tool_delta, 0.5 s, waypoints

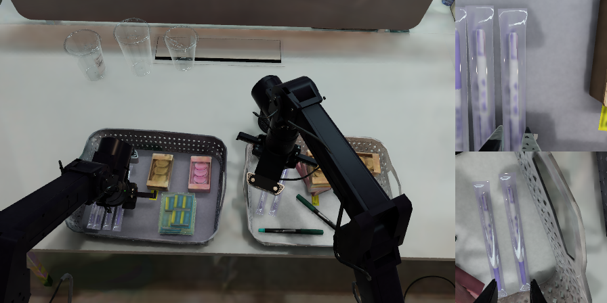R 103 766 389, -8 100 -6, -93 -5 37, 22. L -237 851 352, -6 96 27, 100 8 -5, 17. Camera 870, 1 87 49, 100 -1 0

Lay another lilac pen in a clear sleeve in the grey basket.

R500500500500500500501 L500497500502500499506
